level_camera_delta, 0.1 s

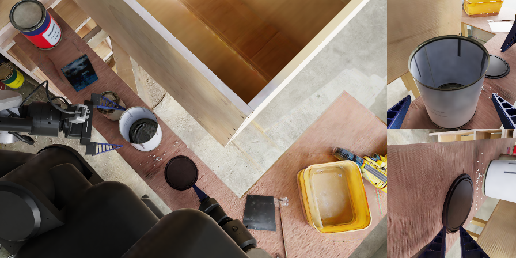R 7 958 25, -56 55 63, -36 -84 41, 18. L -201 872 193, 94 34 -2, -2 0 -100, 103. Camera 985, 0 98 21, 100 0 0

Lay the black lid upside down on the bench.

R508470491500500500520 L482494501500500501501
